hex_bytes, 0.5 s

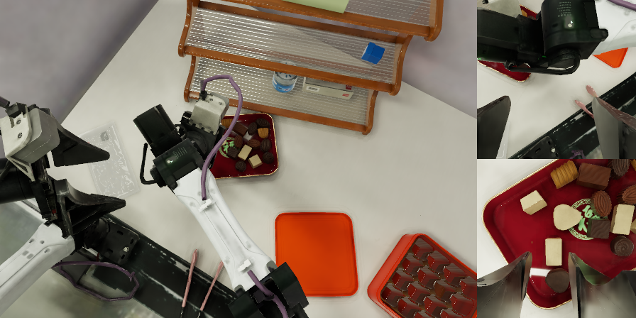R -80 689 230, 25 76 61, 91 2 -41, 38. L -193 442 96, 84 44 32, 46 -24 -86, 86. Camera 761, 0 96 27, 100 0 0

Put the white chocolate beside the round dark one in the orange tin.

78D80387C800800800903800800800800800800000
